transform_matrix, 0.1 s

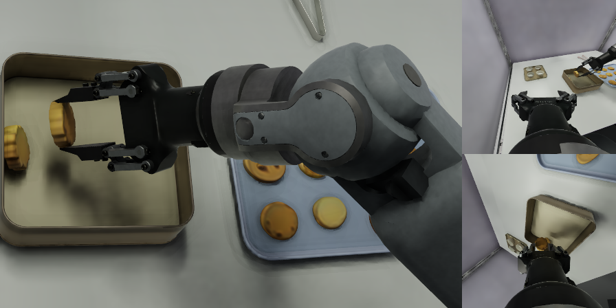R 439 88 76, 29 57 -77, -87 -17 -46, 41. L 299 362 173, 79 -17 -59, -23 -97 -3, 102. Camera 152 197 702, 35 -37 -86, -14 -93 34
right matrix: 0.390 -0.874 0.291 0.439 -0.803 -0.167 0.572 0.088 -0.451 -0.457 -0.767 0.076; gripper: 0.041
left matrix: 0.566 -0.226 0.792 0.299 -0.157 -0.974 -0.165 0.362 0.809 -0.031 -0.587 0.173; gripper: 0.102

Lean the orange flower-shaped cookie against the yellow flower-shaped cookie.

right matrix: 0.391 -0.874 0.288 0.438 -0.802 -0.170 0.572 0.096 -0.451 -0.455 -0.768 0.048; gripper: 0.039
